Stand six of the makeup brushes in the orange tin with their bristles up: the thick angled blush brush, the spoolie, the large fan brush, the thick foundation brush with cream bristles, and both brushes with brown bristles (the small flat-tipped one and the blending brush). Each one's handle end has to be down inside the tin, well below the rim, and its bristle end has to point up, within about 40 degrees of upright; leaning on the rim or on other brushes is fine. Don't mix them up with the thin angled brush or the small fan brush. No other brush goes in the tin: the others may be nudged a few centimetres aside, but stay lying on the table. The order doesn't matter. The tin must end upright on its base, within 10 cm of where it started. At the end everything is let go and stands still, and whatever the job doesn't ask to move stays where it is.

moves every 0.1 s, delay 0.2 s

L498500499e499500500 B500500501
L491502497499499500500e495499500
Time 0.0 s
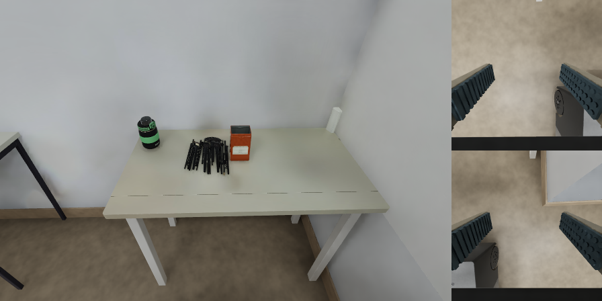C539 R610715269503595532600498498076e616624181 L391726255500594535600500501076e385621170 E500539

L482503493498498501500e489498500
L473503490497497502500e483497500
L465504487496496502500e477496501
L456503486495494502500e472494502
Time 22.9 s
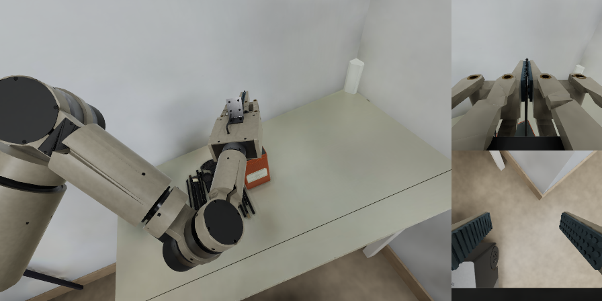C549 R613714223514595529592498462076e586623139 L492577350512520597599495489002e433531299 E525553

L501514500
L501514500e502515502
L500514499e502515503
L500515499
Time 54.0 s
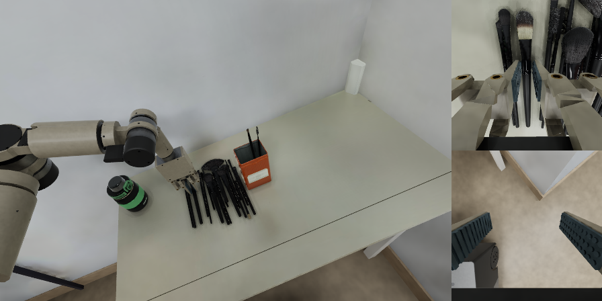C549 R613714223514595529592498461076e586623139 L436650337500600500596500527014e378554317 E525553

L499501505
L497501509
L497501510
L497501511
L498501507
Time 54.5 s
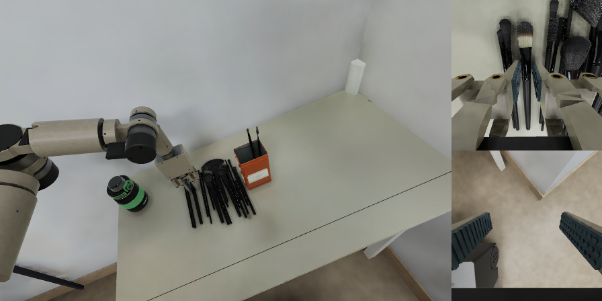C549 R613714223514595529592498461076e586623139 L435650340500600500596500527014e378554317 E525553

L499501503
L500501501500499500485
L500501500500499500485
L500501500500500500490
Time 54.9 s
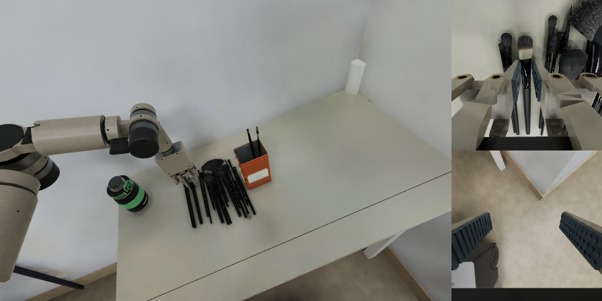C549 R613714223514595529592498461076e586623139 L434651342500600500596500527012e379554317 E525553

L500501499500500500490
L499501499500500500490
L499495500
L500489500
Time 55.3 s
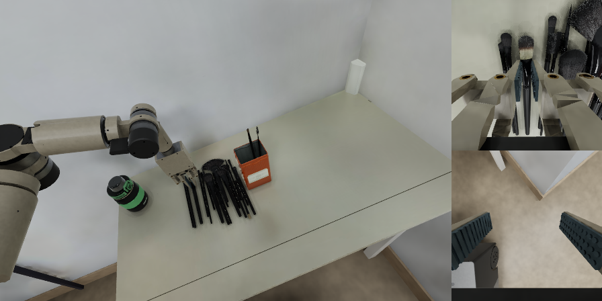C548 R614713224514595529592498462076e588622140 L436649343500600500596500528010e380553317 E525553

L500486500
L500486500
L500486500
L500486500
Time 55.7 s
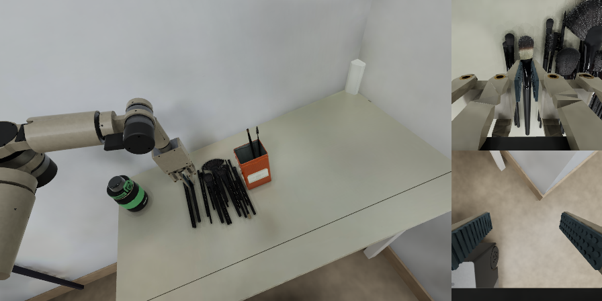C549 R613714223514595529592498461076e586623139 L434646342500600500596500528010e378552317 E525553

L500486500
L500490501
L500497501
hold
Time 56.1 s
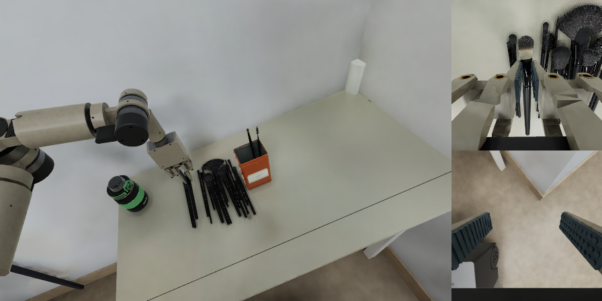C549 R613714223514595529592498461076e586623139 L434640342500600500596500528010e377549316 E525553

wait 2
L500499500501501502490e503499501
L500496501504502506490e512496502
L501491504509503511490e523492502
L504483509515505516490e535489502
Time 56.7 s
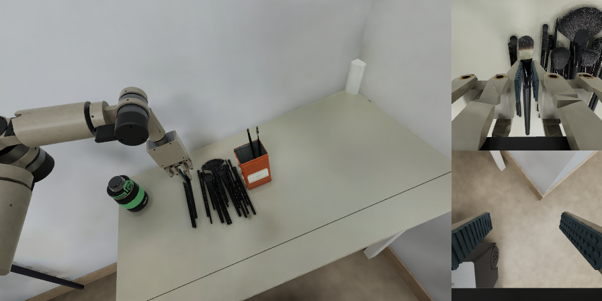C548 R614713224514595529592498462076e588622140 L435638343497600502596502527010e381547317 E525553

L509474514522506518490e544486500
L517463518528506517490e549484496
L527450520533507514490e553483491
L539439518538509509490e554482486
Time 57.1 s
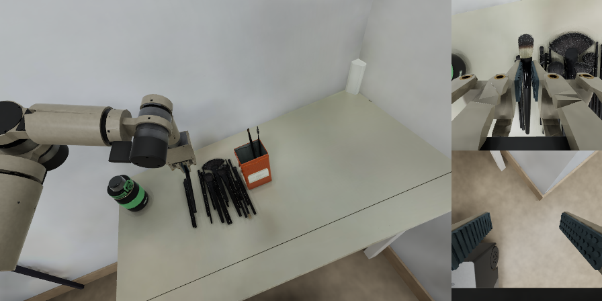C548 R614713224514595529592498462076e588622140 L437629348475592529595518524010e395542316 E525553

L550432511540510503490e553483482
L557429500539512498490e551485478
L560431488536514494490e546487476
L557438479531514491490e539490476
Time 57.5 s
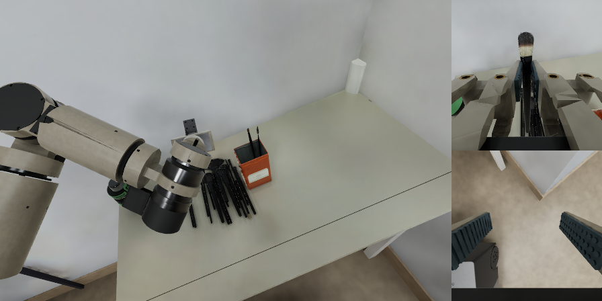C548 R614713223514595529592498462076e588622140 L455602354474558577597513522011e418535310 E525553

L548449475525513490490e531493478
L536463476518511491490e523495482
L522479484510507495490e513497489
L508492493503503498490e505499496
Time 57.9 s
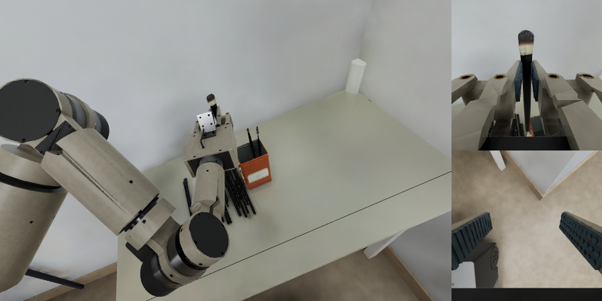C549 R613714223514595529592498461076e586623139 L476579345497522597600493505011e431532301 E525553

L502497498
hold
hold
hold
